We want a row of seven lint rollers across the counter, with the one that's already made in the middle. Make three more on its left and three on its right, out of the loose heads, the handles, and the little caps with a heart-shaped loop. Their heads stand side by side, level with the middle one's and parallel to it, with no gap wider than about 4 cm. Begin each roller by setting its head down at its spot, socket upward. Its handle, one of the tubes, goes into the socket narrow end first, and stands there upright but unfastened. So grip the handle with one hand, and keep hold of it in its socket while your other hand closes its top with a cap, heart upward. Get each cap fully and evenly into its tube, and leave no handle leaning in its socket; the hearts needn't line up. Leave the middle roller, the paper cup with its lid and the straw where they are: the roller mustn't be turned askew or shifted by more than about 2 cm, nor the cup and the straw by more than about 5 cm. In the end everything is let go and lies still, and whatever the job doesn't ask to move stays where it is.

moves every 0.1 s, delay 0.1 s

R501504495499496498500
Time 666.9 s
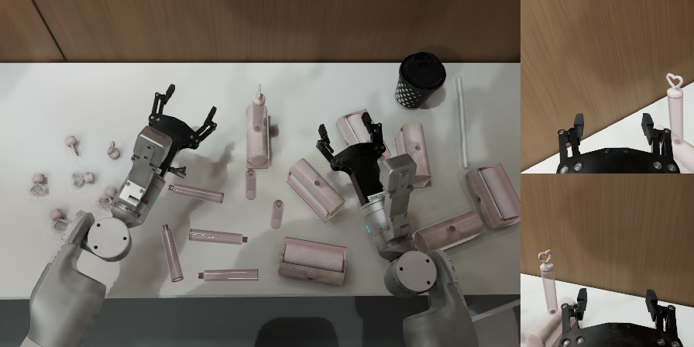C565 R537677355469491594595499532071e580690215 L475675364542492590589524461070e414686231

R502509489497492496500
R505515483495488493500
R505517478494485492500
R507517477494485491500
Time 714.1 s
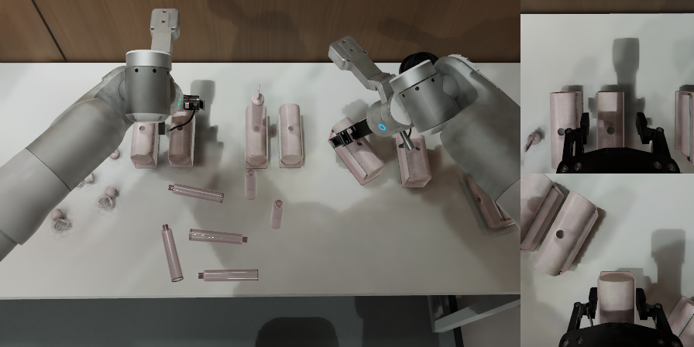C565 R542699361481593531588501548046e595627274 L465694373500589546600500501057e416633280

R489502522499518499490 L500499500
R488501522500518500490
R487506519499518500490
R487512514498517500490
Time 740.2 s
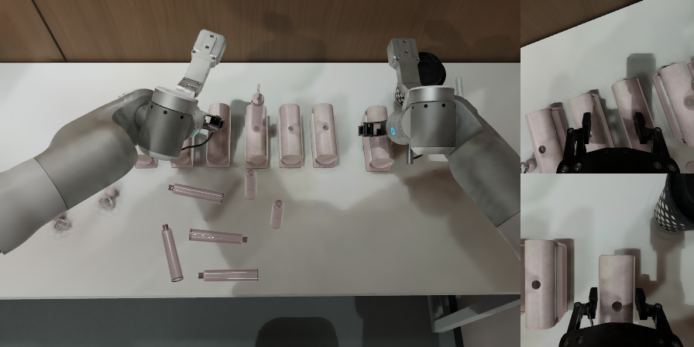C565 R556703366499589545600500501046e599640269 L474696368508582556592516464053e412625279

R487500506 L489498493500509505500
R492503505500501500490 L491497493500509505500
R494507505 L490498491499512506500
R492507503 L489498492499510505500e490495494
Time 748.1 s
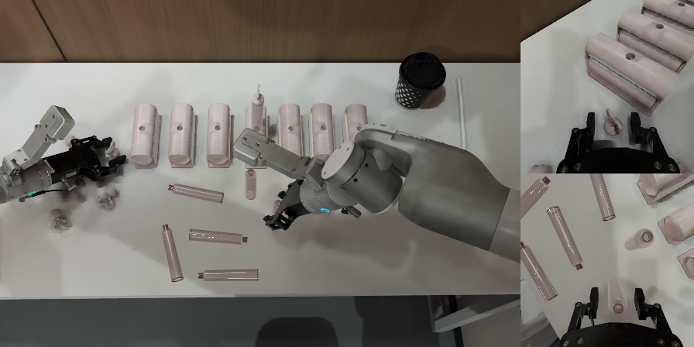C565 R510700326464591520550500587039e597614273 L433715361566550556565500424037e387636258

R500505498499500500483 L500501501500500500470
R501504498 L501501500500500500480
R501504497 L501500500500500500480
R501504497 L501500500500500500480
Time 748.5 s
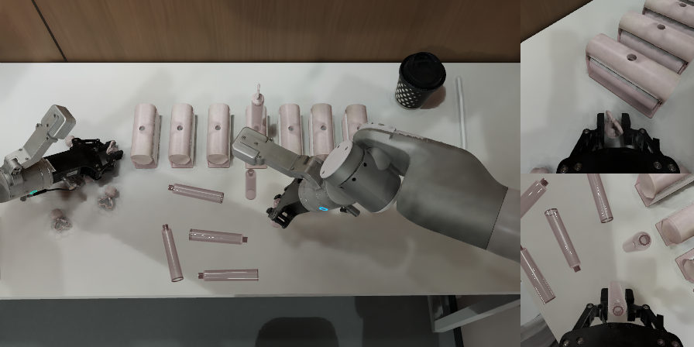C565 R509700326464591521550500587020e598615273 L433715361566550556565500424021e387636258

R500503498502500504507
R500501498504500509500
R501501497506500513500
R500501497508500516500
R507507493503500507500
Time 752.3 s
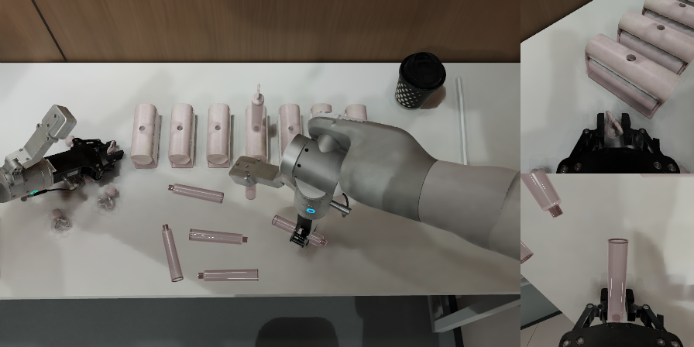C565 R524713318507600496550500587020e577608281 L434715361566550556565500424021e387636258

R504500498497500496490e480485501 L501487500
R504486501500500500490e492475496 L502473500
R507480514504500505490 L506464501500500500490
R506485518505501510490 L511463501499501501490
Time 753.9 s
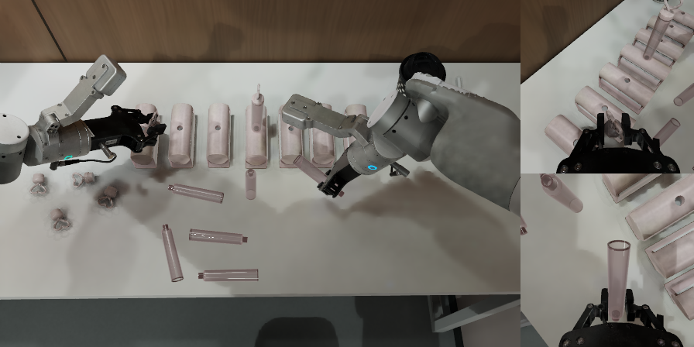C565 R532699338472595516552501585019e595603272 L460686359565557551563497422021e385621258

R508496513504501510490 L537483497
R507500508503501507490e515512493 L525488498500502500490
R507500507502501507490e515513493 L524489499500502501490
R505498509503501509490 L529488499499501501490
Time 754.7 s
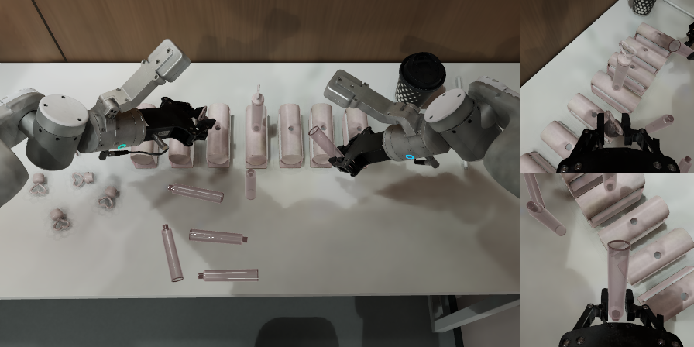C565 R536693348452584527553503585019e605609266 L481678357564561547561496421021e391619264

R511499511504502510490 L538486498
R508502506502501506490 L525489499500501501490
R508502506503501506490 L525492500
R507500507504500508490 L531490502499500501490
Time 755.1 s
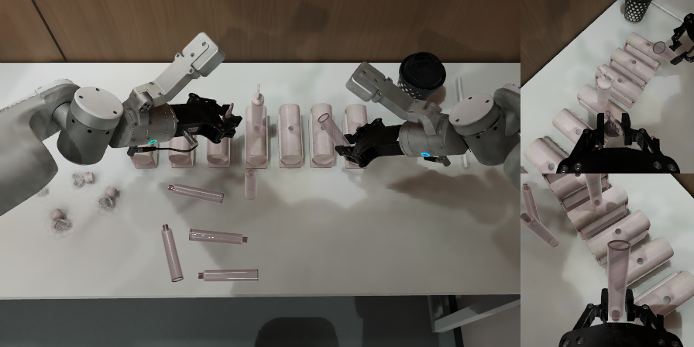C565 R539691352444575534554502584019e608612263 L492674356563562546561496421021e396618269

R512501509504501509490 L538489502
R508503505502501506490 L524491503e514504511
R509505505502502506490 L523494503500500501490e516505511
R508502507504501508490 L530495504499499501490
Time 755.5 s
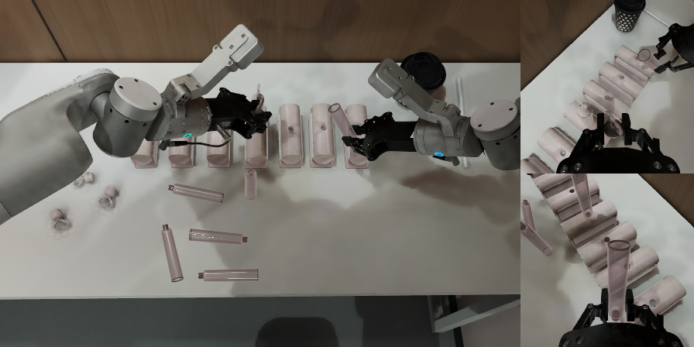C565 R542689357435565540554502584019e611615261 L505671357562564546562497421021e404618275

R512504507504501508490 L539493503499501501490
R508505504502501505490 L525496503
R508506503503502506490 L524496505500499501490
R508504505505501508490 L529496507
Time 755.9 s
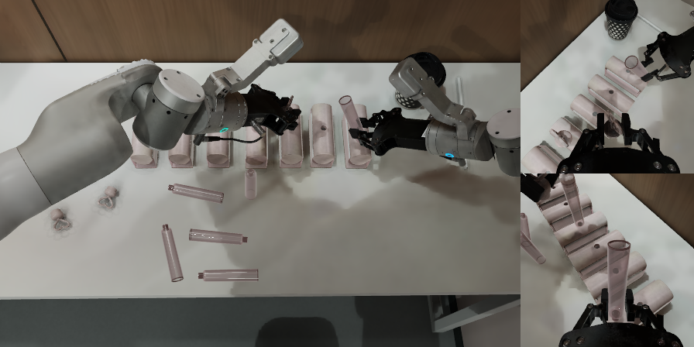C565 R545688360431557544555502584019e612619260 L516670357561566545561497421021e413618279

R513508506504502509490 L538495506500499501490
R509507503502501506490 L524497505
R509509502503501505490 L525497504
R508506503505502507490 L526497507500498501490
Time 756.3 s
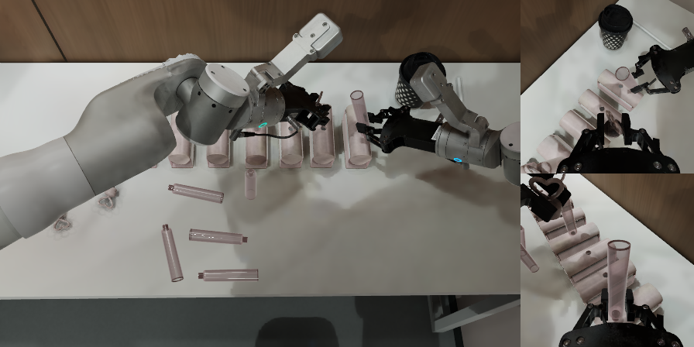C565 R548688363425544550556500583019e613623260 L528669359559567546563498422021e424618284

R510510502503502506490 L529497505
R508509501502501505490 L523498504
R504506500501501503490 L512499503e513505503
R502507498500500502490 L510499502499499501490e512505502
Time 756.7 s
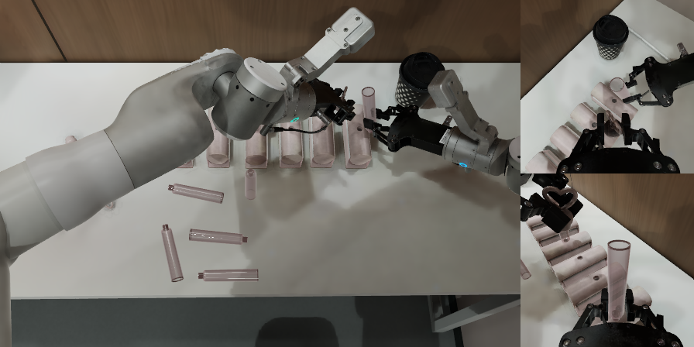C565 R552689364424537554558500582019e613627259 L537668360558567546563499423021e433618285

R503506499501500503490 L511500503
R504508499501501503490e500511498 L513499502
R502508498 L508500502
R503507498501501502490 L507500502
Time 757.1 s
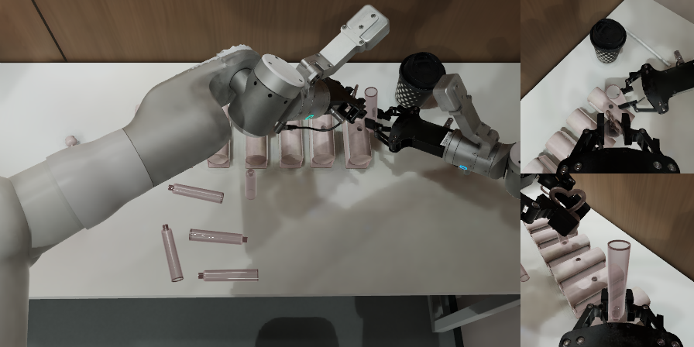C565 R552689365423533555558500581019e612629259 L541668361557568546564499423021e437619286

R504506499 L508500502500499500490
R504508499500500501490 L508500501
R503506499501500502490 L508500501
R501506498 L504500501
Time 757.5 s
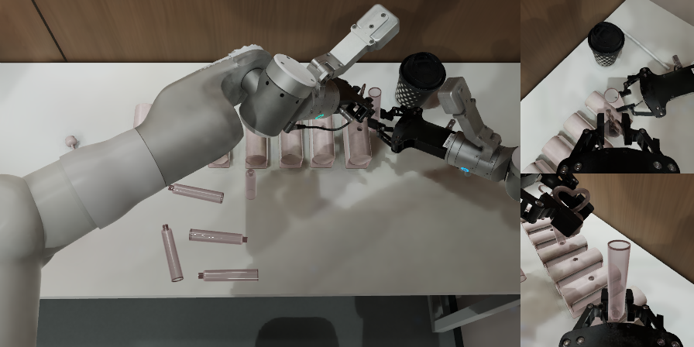C565 R554689366423529556559500581019e612631259 L544668361556568547565499424021e440619286

R500506497
R499505497
R499505497
R499504498
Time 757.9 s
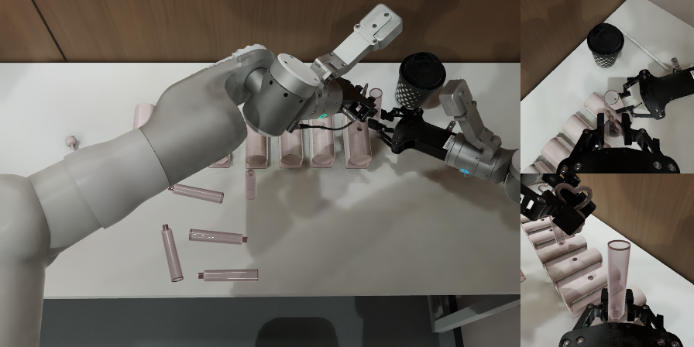C565 R554690365423529557559500581019e612632259 L545668362556568547565499424021e441619286

R499502499
hold
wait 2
R495504503 L500500501
R490507507 L501501502
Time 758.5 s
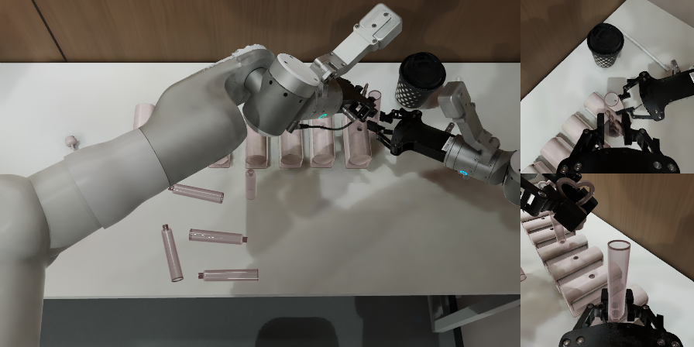C565 R553691365422529556559500581019e612632260 L545668362556568547565499424021e441619286

R489507507 L503501502
R492506506 L504502503
R496506504 L506503506
R498505502 L507503507
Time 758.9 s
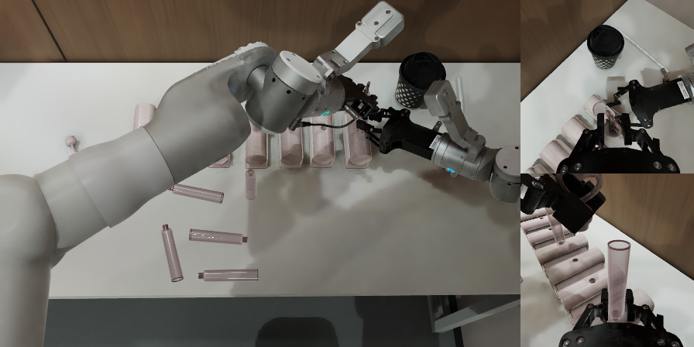C565 R549694367422528556558500581019e609634262 L547668363557568547565498424021e444619286

R499505501 L507503507
R498506500 L507504508
R498506500 L506505507
R498506499500500500490 L505506505
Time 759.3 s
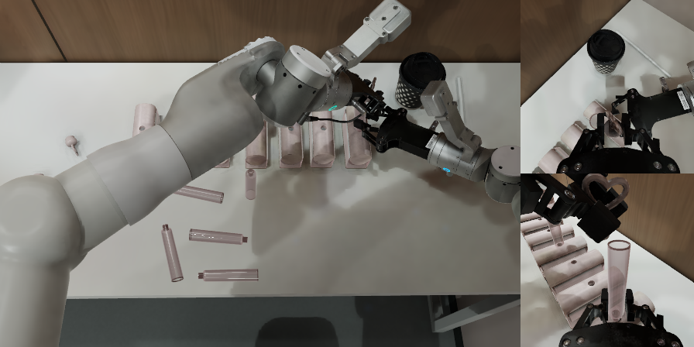C565 R548694368422528556559500581019e608635263 L550670366557568547565498424021e449620286

R499506499 L503504504501499500490
R502507498502500505490 L502505503
R505505498506500509490 L502506502
R507506499507501511490 L502506502
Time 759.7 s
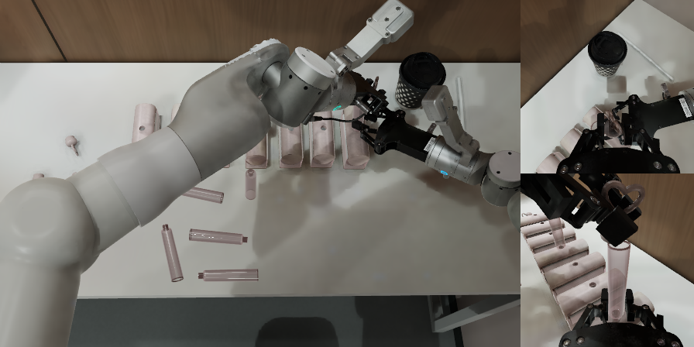C565 R548695368420519557558500581019e606639263 L551671367556568548565499424021e451621285

R507504500507500511490 L501505501
R505505500504500506490 L500503501
R503504501 L500502500
hold
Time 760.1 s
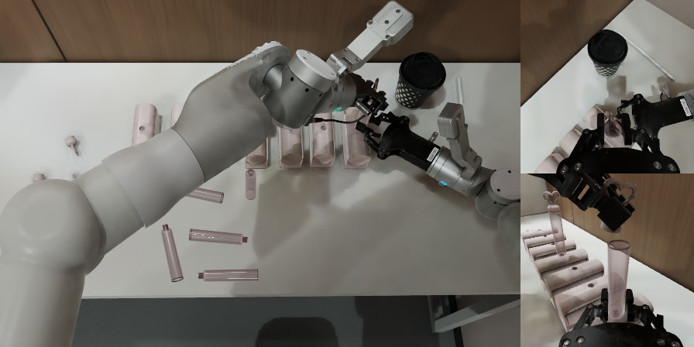C565 R550696367419507558558500581019e602646264 L551672367556568548565499424021e452621285

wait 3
L501506501
L502509501
L501509500
L501506501
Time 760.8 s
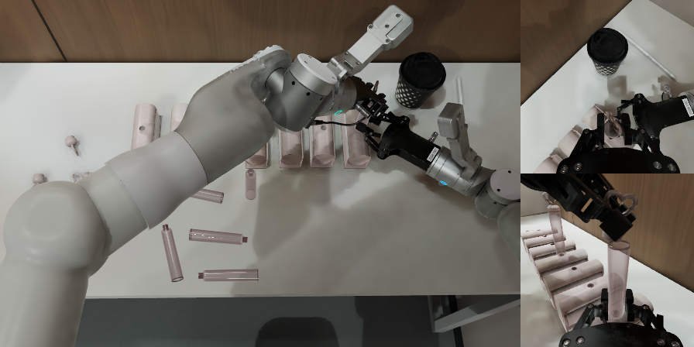C565 R550696368419507558558500581019e602647264 L551675368556568548565499424021e453622285

L501506501
L502505501
L502505501
L503505501
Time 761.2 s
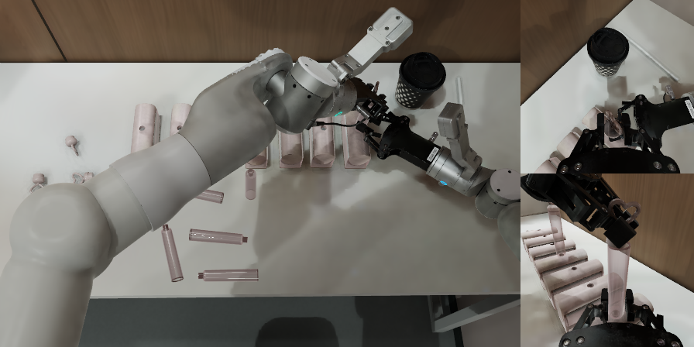C565 R550696368419507558558500581019e602647264 L552676368556567548566499424021e453623285

L502506501500500499490
L500504500506500493490
L499501499511501488490
R498501498 L497503497506501492490
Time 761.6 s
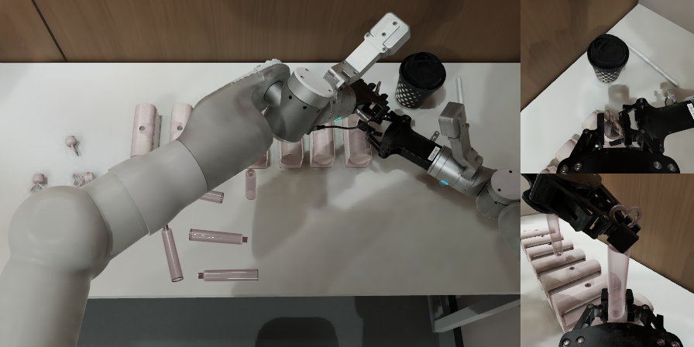C565 R551696368419507559559499581019e602647264 L553677369561560552565500424021e452626285

R498501498 L498503497
R499501499
R499500499
hold
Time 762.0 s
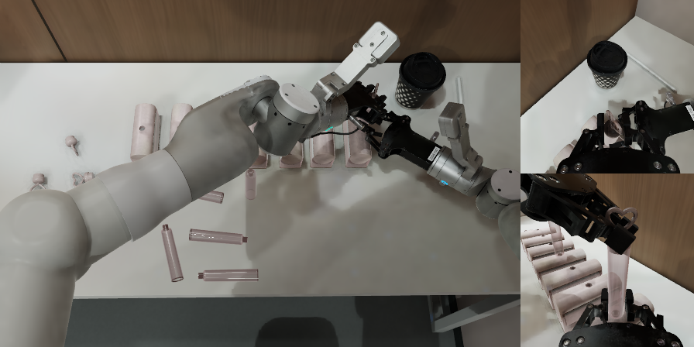C565 R550696368419507559559500581019e602647264 L553677369564555554565499424021e447628285

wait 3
L499501500500500500515
L500501500500500500515
L500501500500500500512
hold
hold
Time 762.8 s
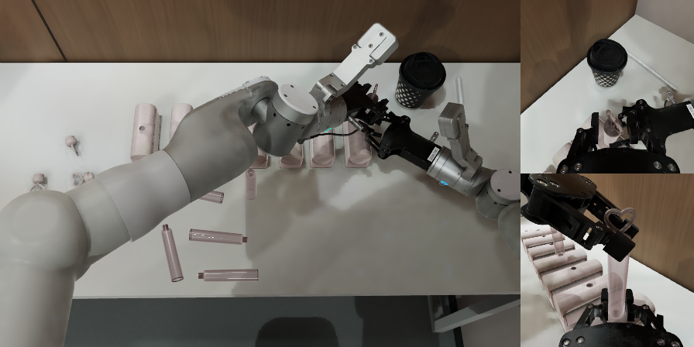C565 R550696368419507558559500581019e602647264 L552678368564555554565499424033e446629285

hold
hold
R500500500500500500515 L498497499
R500500500500500500515 L497496497
R510498494500500500521 L491491494500499500509
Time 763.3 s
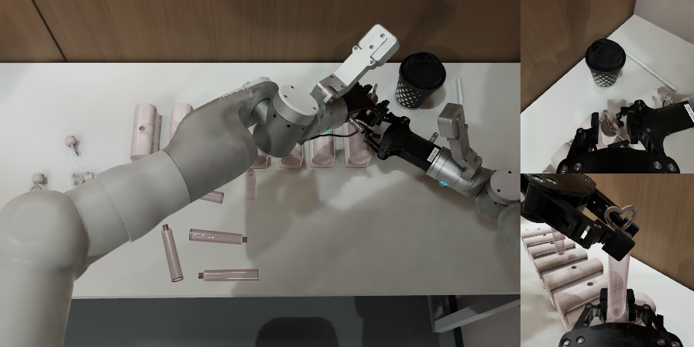C565 R550697367419508558558500581026e603646263 L552678368564555553565499424033e445628285

R522494489501501501512 L487487491500499500509
R525494486500501499507 L478486487501502502506
R518494484499499498500 L471489484501505504500
R511491492 L476492490501504503500
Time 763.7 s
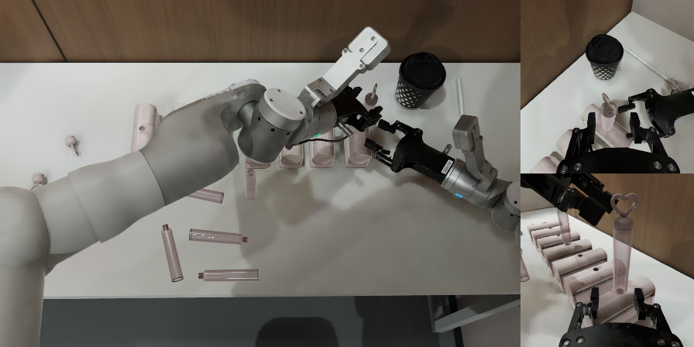C565 R556698361418510557557501582043e608644259 L546674363564557552563500422042e437626285

R504490496500498497500 L475499491502506505500
R497492494499496495500 L470505487503509509500
R497489497499497495500 L468505491503508509500
R495490498499498495500 L470505490502509508500
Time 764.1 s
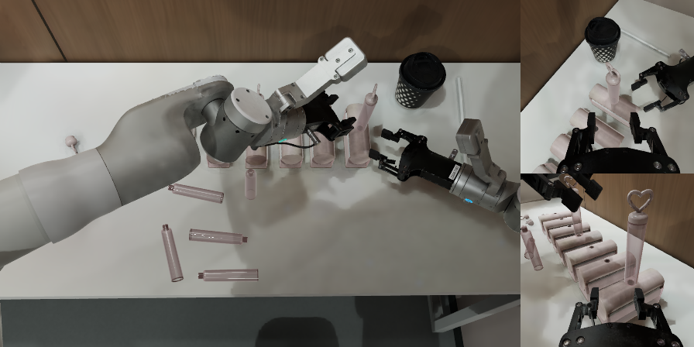C565 R556698356416518552553501585043e612639257 L534674358564561547553509415042e425621284

R492489497499497495500 L467508489502510509500e477492492
R492490498499497495500 L468507492503508509500e479494492
R492490500499497495500 L470507491502508508500
R489490499499496495500 L468508488502510509500
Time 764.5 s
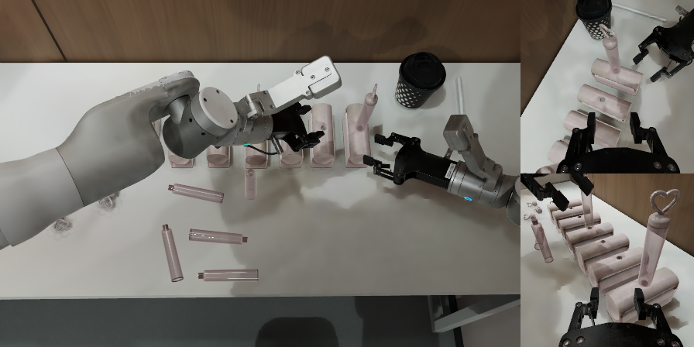C565 R553697353416527547549501587043e614635256 L523677354562567540540517410042e418618281

R490489500500497495500 L469507491503508509500
R489490501500497495500 L469507492503508509500
R488490501499497494500 L468508490502510509500
R487490501499497495500 L468507492502508509500
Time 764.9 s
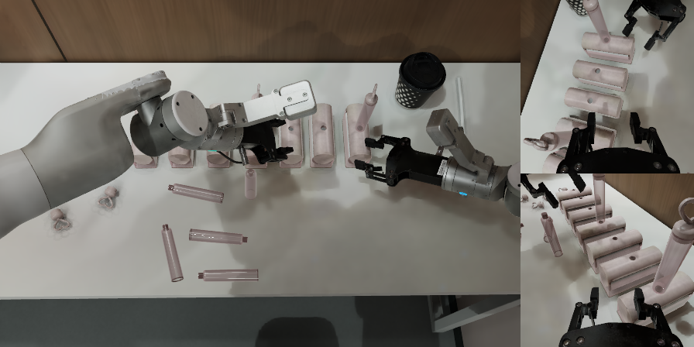C565 R549697351416536541544501590043e614632257 L511681349558574534524525406042e411613278

R485488501500497495500e500495502 L469507492503508509500
R484490501499497494500e499495502 L468508490503510509500
R485488503500497496500 L468508492502509509500
R485489503500497495500 L468507492502508509500
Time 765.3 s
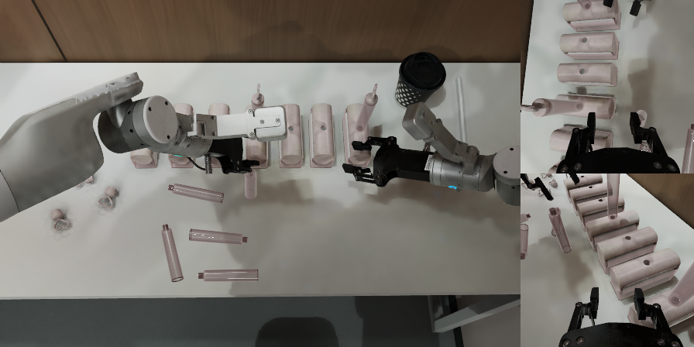C565 R543697349418545534539501592043e613629258 L498685345553580529507530405042e406609275

R483489502499497494500 L467508491502509509500
R483488502500497495500 L468508491501508509500
R484489503500497495500 L468508492502508509500
R484490502500497494500 L467507491502510509500e488498490
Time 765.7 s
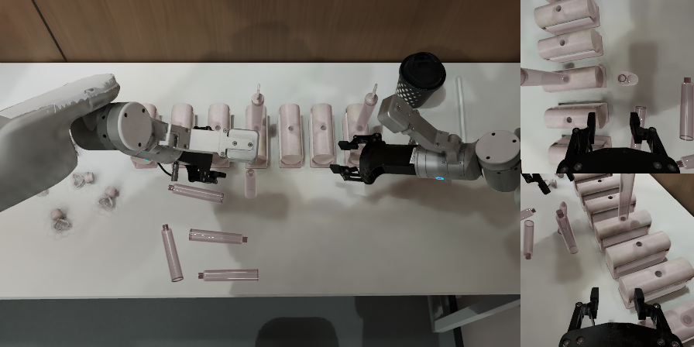C565 R537696348421554529535501594043e612626261 L485689342545586525490533406042e402605272

R483489502500498494500 L468507491501509509500e488499490
R483489502500498494500 L469507492502508508500
R483489501500497494500 L468508491502509509500
R483489501500497494500 L469508491501508509500
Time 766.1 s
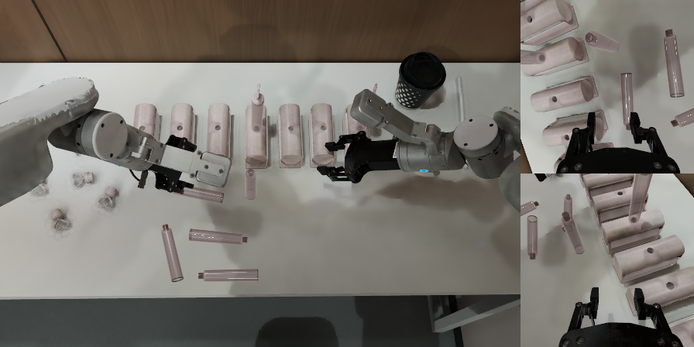C565 R530695347426564523531501595043e608622264 L470693338535591521470533410042e397604268

R483490501500497494500 L469507491501508509500
R482489500500497494500 L467507491502509509500
R484489500500498494500 L469507492501509509500
R483489500500498494500 L469507491501509509500
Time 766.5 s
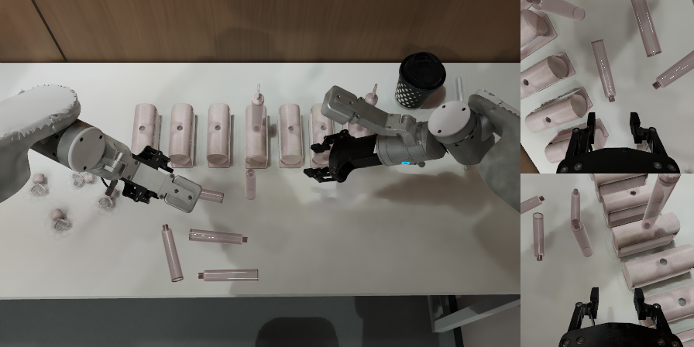C565 R524694345433572518528502596043e604618268 L457697334526595519454529416042e394602264

R482490500500497494500 L467507491502509509500e487505489
R483489500501497494500 L469507491501508509500e486509489
R484489499500497494500 L472507491500508508500
R483489498500497494500e487494508 L470507491501510509500
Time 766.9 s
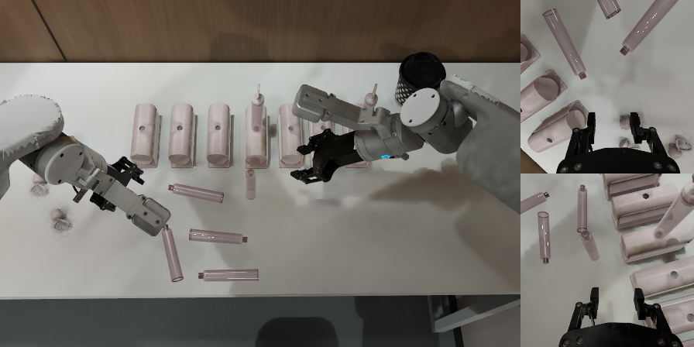C565 R519694344439578514525502597043e600615271 L445699332516597519441524423042e390603261

R483490499500498494500e488496507 L469507492501508508500
R482489498500498495500 L470507491501508508500e488509488
R481491496500497494500 L467507491501509510500e487512487
R483489498501498494500 L473507491500508508500
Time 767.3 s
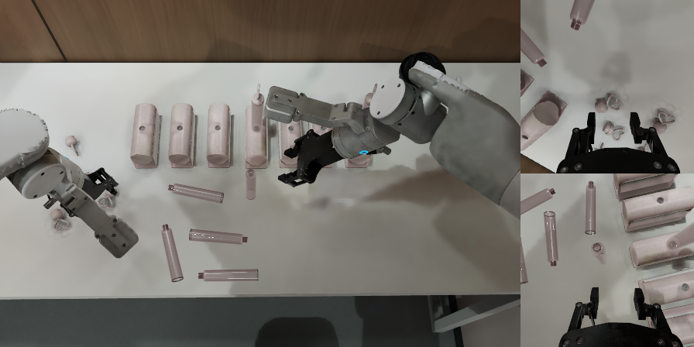C565 R513693342447584510522502598043e595613274 L432702329504598519428516433042e386604257

R485489498501498495500 L475506492500508507500
R486490499501498496500 L475506492500507507500
R487491499500498496500 L478504493500506506500
R490491500500499497500 L483503495500505505500e492510491
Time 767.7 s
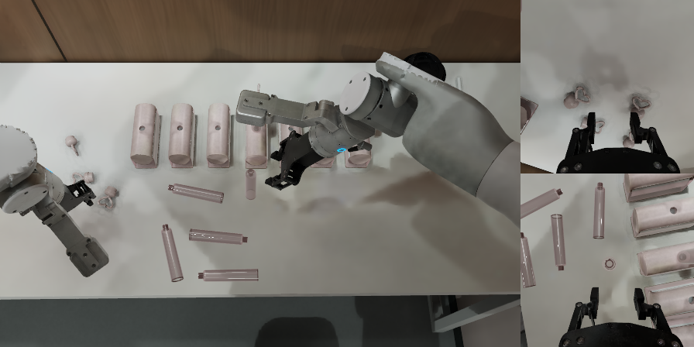C565 R507691339455589507518502598043e588610277 L420705325495598520418507443042e383607253

R493492502 L490502497501503503500e493511493
R494492502501500499500 L494503497500502502500
R494492502501500498500 L493501498500503502500
R493492502 L492501498500502502500
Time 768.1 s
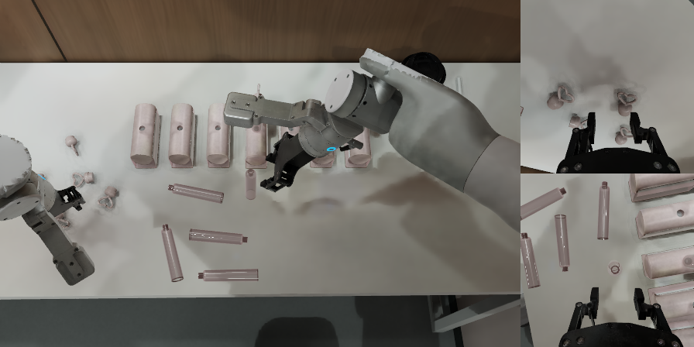C565 R506691338458591506518502598043e585609278 L416706324491598520415503447042e381609251

R494493502501499500500 L492501498500501502500
R494493502501499499500 L493501498501502502500
R494492502 L493501498501502502500e496507494
R495492503501500499500 L494502498500502502500e496507495
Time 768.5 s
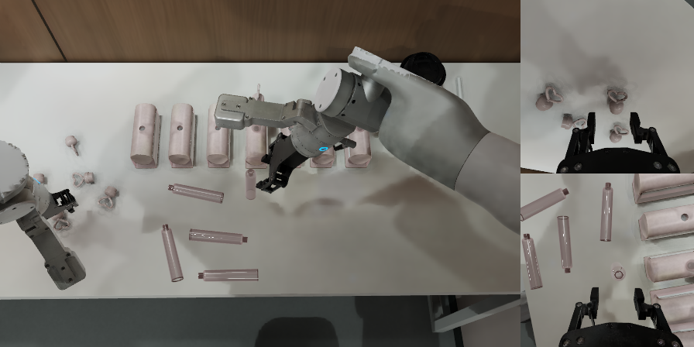C565 R504691337460592505517502599043e583608279 L413707324488597521414501449042e381609250

R496493503 L497501498
R496493503
R498493504
R498493504
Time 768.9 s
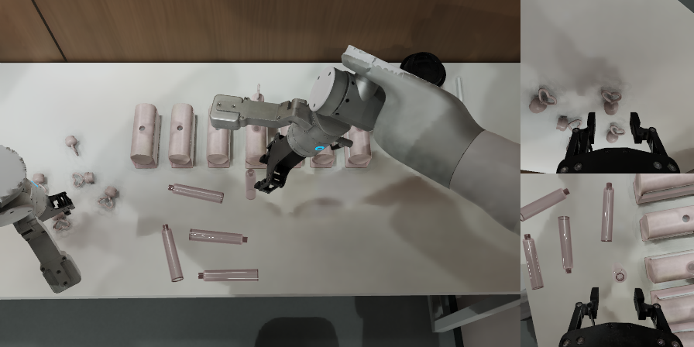C565 R504690337461592505517502599043e582607279 L412707323487597521413499450042e380610249

R498493504
R498495502
R498497501
R498498501
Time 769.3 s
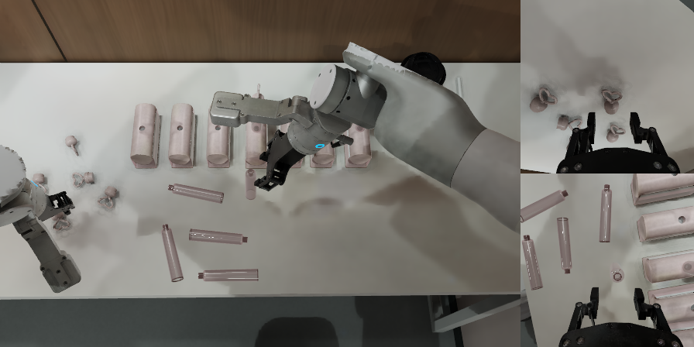C565 R504689338461592506517501599043e582607279 L412707323488597521413500450042e380611249

hold
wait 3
R496509501 L499509502
R492518502501500501500 L498517504500499499500
R490528500 L497521504
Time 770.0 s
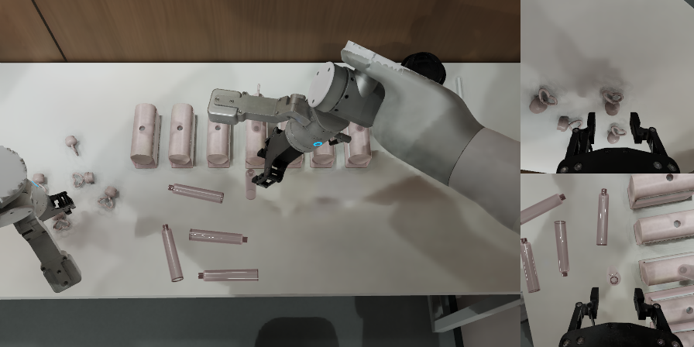C565 R502691340460591508517499599043e581608280 L412710324488597522413501450042e380611249

R490531498 L496522503
R491526498 L497519503
R493522497 L498515502
R498514498499500499473 L499508501500499501460
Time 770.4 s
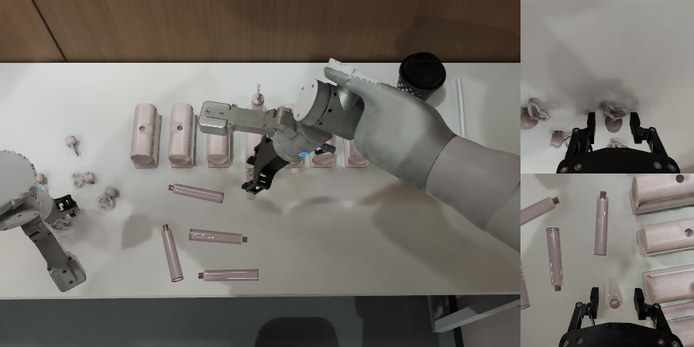C565 R497699340460591508517499599043e578613281 L411717326489597521414501449042e381614252

R500509497499500499473 L499504500500499501460e499506500
R501506498499500500483 L499501500500500500470e499505499
R501506497 L500501499500500499480
R502506497 L499501500500500500480
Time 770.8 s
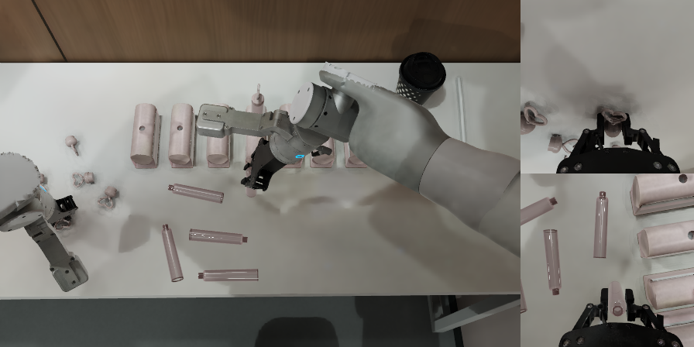C565 R497700340460591508517499599020e577614282 L411717326488597522414501449021e381615252

R502506497 L499501500499500500480
R501504497500500505507
R501502497501500510500
R501502497501500515500
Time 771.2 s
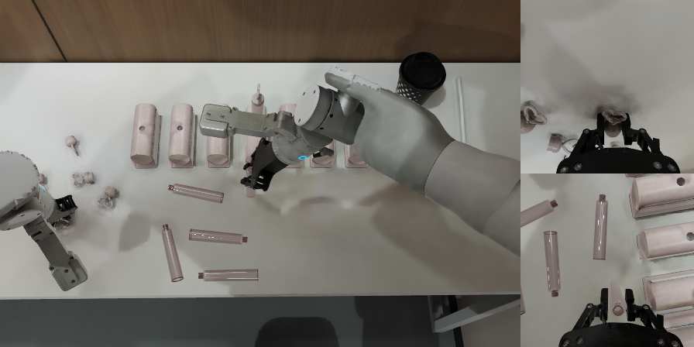C565 R497700341455589509517499599020e580615281 L411717326488597521414501449021e381615252

R500503497501500518500
R506505497501501513500
R511508496500501507500
R519510495499500499500
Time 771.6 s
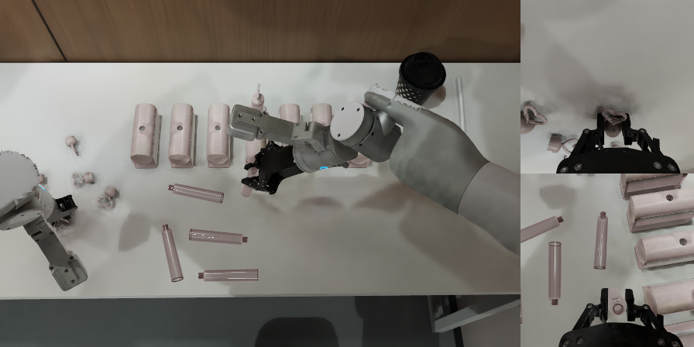C565 R498699340437577512517499599020e589620278 L411717326488597521414501449021e381615253

R527513494498500493500e511503494
R527515494497500486500e502497499
R521513495497500484500
R515509497498499482500
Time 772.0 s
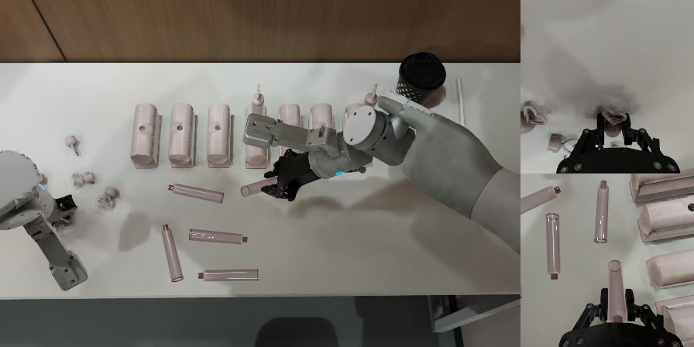C565 R507705338447584509517501598020e592621276 L411717326488597521414500449021e381615253

R514506501499500482500
R511506502499500482500
R511508502498500482500
R510508502499500482500
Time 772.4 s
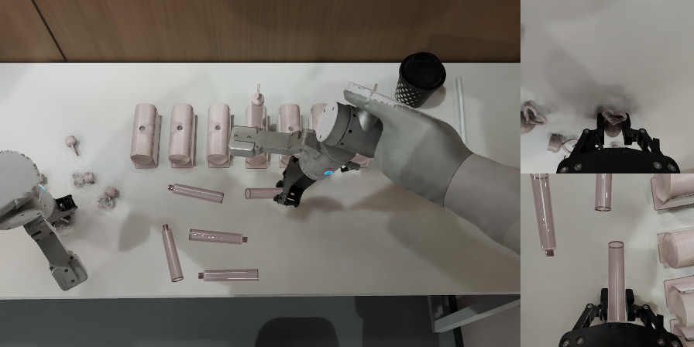C565 R513710336474596503517501598020e581616281 L411717326488597521414500449021e381615253

R510509502499500481500
R508510502499499482500
R506510503499499482500
R505508503499500486500
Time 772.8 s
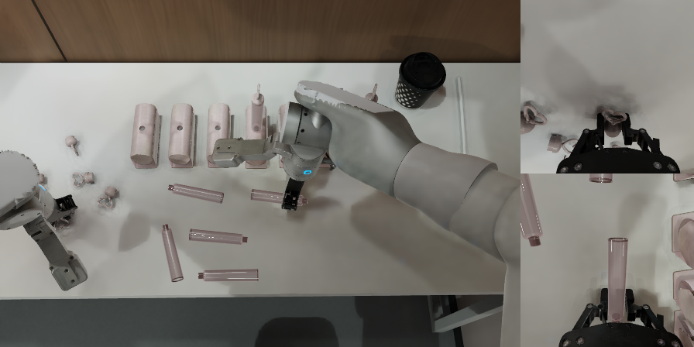C565 R517715336500600500517501599020e568615284 L411717326488597521414500449021e381615253

R503507502499500490500
R504494502500501496490 L505489500500498499490
R503481502502502501490 L509478502500497497490
R504477507505504506482 L522475509501494492490
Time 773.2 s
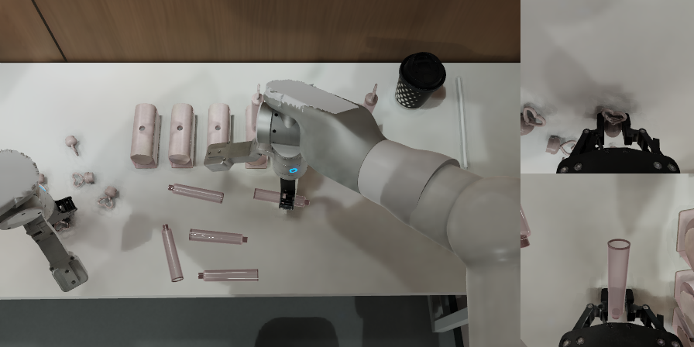C565 R518714335507600498518500598019e563614284 L412715325489598519415500447021e382614253

R503477512507505509482 L530477513501491489490
R503484508505504508482 L525483513501493491490
R502485509505504508490 L525483513501493491490
R502484510506506509490 L530483513500491489490
